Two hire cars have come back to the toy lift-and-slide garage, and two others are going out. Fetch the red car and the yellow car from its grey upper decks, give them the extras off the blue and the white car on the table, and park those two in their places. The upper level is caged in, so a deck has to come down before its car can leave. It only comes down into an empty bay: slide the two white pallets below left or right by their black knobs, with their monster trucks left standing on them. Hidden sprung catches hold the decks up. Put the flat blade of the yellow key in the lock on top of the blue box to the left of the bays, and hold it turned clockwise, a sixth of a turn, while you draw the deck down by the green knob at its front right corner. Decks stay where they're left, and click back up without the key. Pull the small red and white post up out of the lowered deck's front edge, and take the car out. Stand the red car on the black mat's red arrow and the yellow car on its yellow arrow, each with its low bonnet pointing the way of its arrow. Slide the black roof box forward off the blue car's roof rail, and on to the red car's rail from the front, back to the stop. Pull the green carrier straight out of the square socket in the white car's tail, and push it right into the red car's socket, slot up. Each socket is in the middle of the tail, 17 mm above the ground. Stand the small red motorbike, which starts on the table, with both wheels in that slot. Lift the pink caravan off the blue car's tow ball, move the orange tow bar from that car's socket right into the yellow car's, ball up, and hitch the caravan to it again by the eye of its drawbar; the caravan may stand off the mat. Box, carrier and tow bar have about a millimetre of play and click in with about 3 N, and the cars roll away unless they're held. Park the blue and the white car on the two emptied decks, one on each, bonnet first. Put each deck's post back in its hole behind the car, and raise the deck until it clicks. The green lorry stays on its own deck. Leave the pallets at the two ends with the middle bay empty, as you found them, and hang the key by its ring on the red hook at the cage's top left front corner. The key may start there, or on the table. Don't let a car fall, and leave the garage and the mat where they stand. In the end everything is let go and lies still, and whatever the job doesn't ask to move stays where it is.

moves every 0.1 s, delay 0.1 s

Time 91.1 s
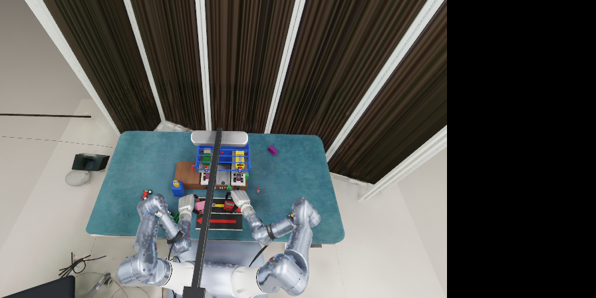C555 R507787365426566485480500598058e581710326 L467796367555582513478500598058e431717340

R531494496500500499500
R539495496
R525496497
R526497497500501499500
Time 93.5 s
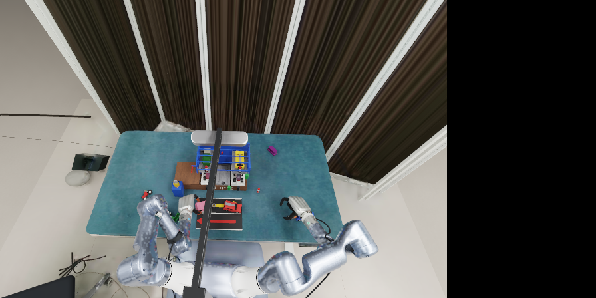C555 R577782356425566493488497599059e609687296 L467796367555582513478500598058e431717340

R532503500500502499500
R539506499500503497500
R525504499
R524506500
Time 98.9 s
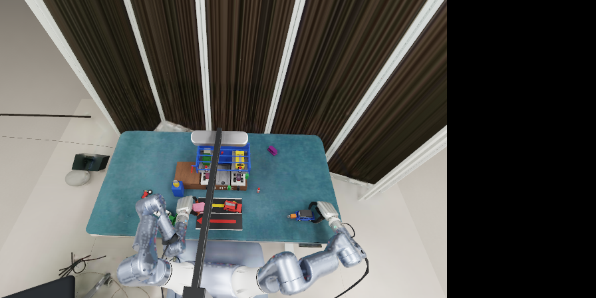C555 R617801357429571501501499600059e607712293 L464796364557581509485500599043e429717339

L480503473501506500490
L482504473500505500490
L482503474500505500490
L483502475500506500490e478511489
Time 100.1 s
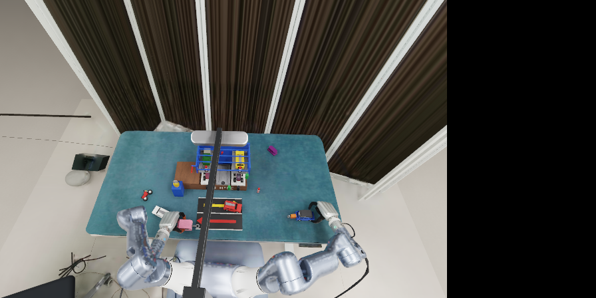C555 R617801357429571501501499600059e607712293 L448799344558582499503499600043e411726331

L499506499
L499508497500501500490e486501491
L498509497e483501490
L499507499
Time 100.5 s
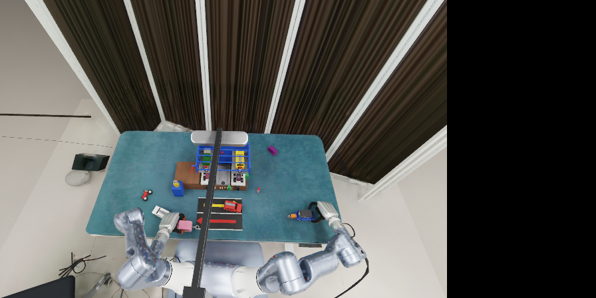C555 R617801357429571501501499600059e607712293 L448801343558582499504499600043e409727329

L500503499
hold
hold
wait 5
R497506500 L500501500499500500522
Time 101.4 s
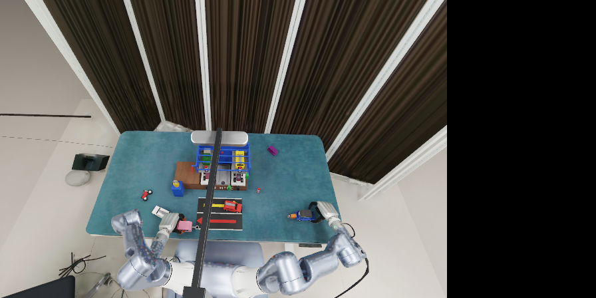C555 R617801357429571501501499600059e607713293 L448802343558581499503499600043e407727327

R493511500500499500500 L500501500499500500522
R492512500499498500500 L500501500500500500511
R495510500 L500499501501500500505e491498495
R497506501 L498496501e487495495
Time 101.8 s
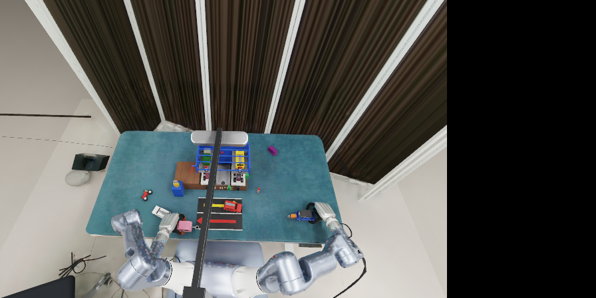C555 R615804357429571500499500600059e606716293 L448803342558582498504499600053e406727327

R498504501 L496492501
R500502501500499500468 L494486501
R500501501500499500468 L493484501
R500500500501500500489 L495489502e487488497
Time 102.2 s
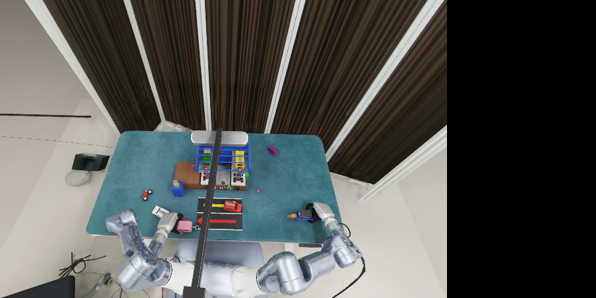C555 R614805358429571499498500600045e605717293 L446799342558581499503499600053e402725326

R500497499500500500492 L498496501e487493494
R500494499500500500492
R502491501500500500492
R502489502
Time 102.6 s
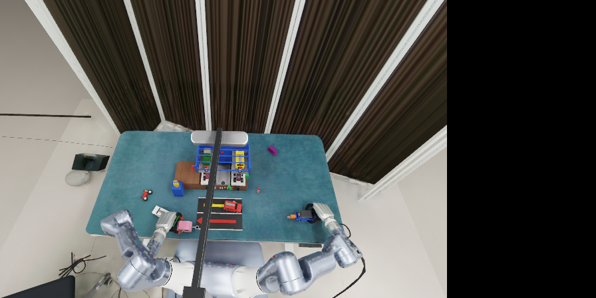C555 R614805357429571498498500600043e606716293 L445797342558582499504499600053e399723325

R502489502
R501490502 Le492497495
R501490503 Le491497495
R502490503
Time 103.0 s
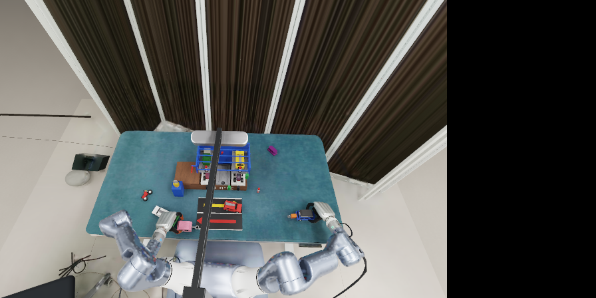C555 R614802357429570498497500600043e607712294 L445797343558582499504499600053e398722324

R502492502
R502495502
R501497502
R501498503
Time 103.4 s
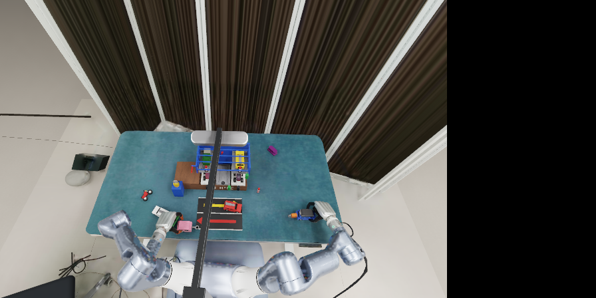C555 R614800357429570498497500600043e608710294 L445797343558582499504499600053e397722324

R501498502
R502498502
R502498502
R501498502
R501498502
R501498502
R501498502
R501498502
R501498502
R501498501
hold
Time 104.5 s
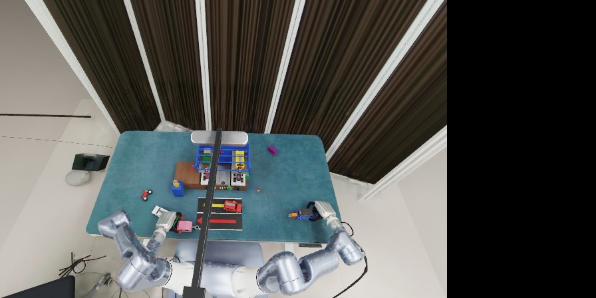C555 R614799357429570498498500600043e608710294 L445797343558582499504499600053e397722324

hold
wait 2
R485497501
R471495502
R461492503
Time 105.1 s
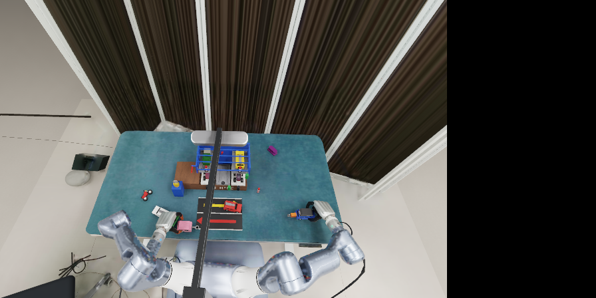C555 R611799358430572499497500600043e608707295 L445797343558582499504499600053e397722324

R473494501
R473494501500500501490
R469495501
R461493502500499502490
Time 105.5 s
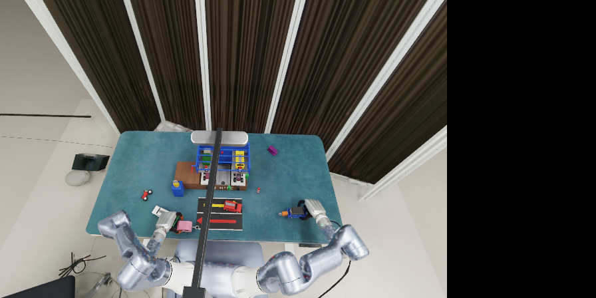C555 R599796359431572499497499600043e609700297 L445797343558582499504499600053e397722324

R473495501
R474495501
R469495501499499500490
R460493501
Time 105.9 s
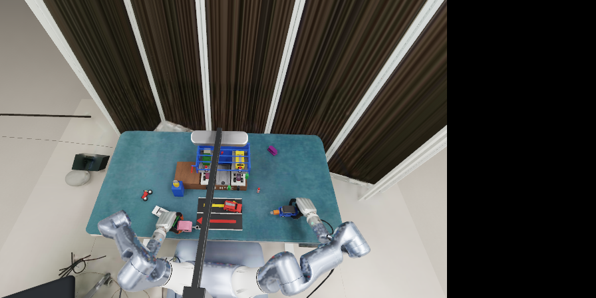C555 R588794360430572498497499600043e608697298 L445797343558582499504499600053e397722324

R472494501
R472495501
R469495501500499500490
R460494501
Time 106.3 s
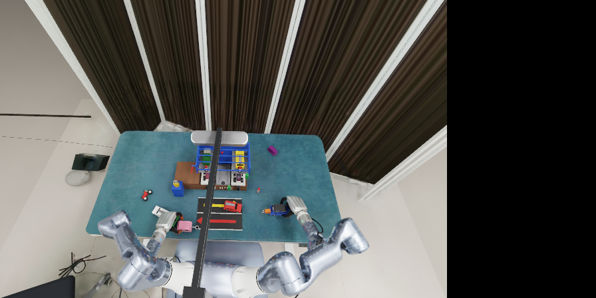C555 R576792361431572497496500600043e607695301 L445797343558582499504499600053e397722324

R471495501
R470496501
R466496502500499501490
R457494501500498502490
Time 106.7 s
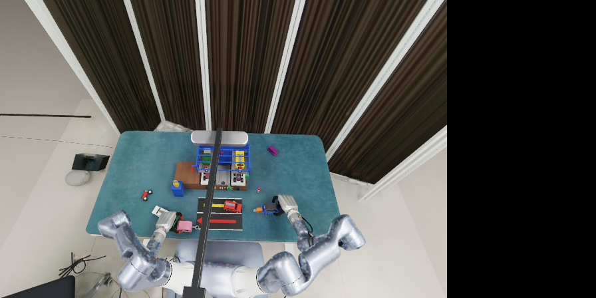C555 R564791362431572497495500600043e606696304 L445797343558582499504499600054e397722324

R470495500
R470496500e495508506
R467496501500499501490
R457494501500498503490
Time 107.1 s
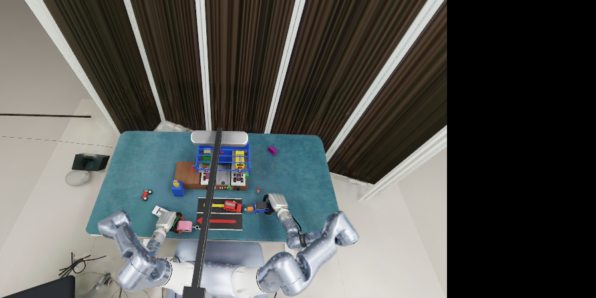C555 R552789363431572496494500600043e603699308 L445797343558582499504499600054e397722324

R470496501
R470496501
R467496501500499500490
R458494501
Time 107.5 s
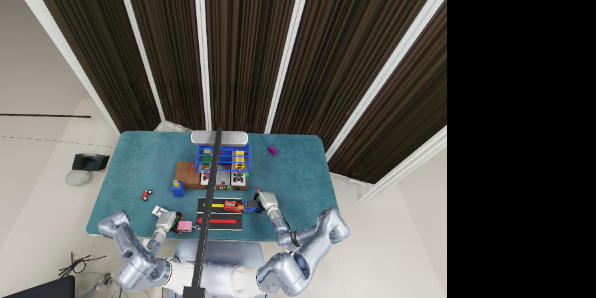C555 R540788364431572495493500600043e598702314 L445797343558582499504499600054e397722324

R470496500
R470497500500498502490
R466498501
R459496501
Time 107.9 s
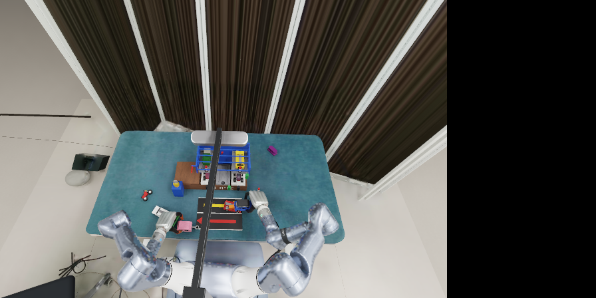C555 R528786365431572494491500600043e592707320 L445797343558582499504499600054e397722324

R471497500
R471499501500498501490
R467501502
R459499502501497501490
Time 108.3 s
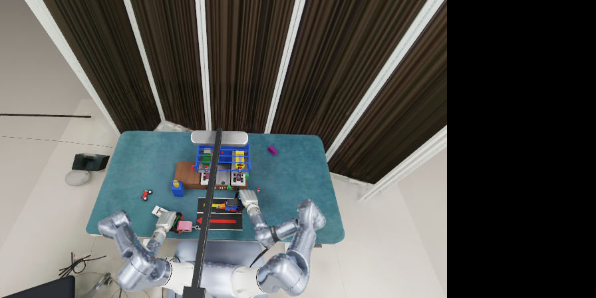C555 R516786366430572493490500599043e583711325 L445797343558582499504499600054e397722324

R471500501
R473503501
R469506503500498500490
R461506502500497501490
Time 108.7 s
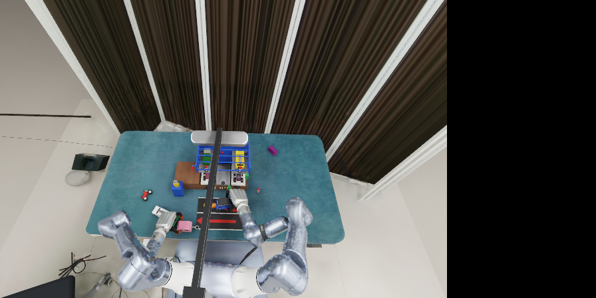C555 R504787367430571492488499599043e574715329 L445797343558582499504499600054e397722324

R473505501
R475511500500497500490
R473518503500496499490
R469520502500495500490
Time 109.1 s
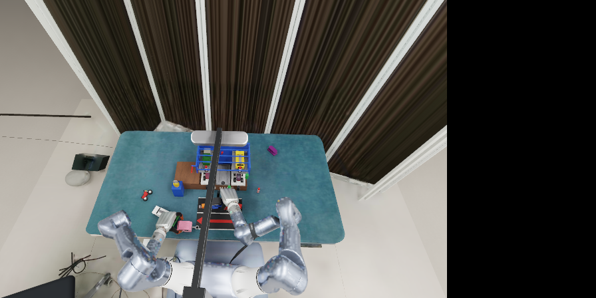C555 R492790369431571490484499599043e565719330 L445797343558582499504499600054e397722324

R478514501500497500490
R483513501500497500490
R485514501
R486514500501497501490
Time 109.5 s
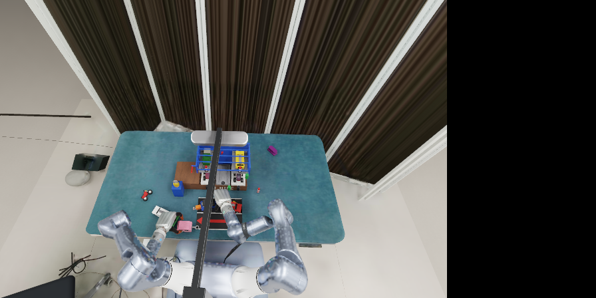C555 R484796370432572487481500598043e558722330 L445797343558582499504499600054e397722324

R488512499
R492508499
R494507499
R495507499
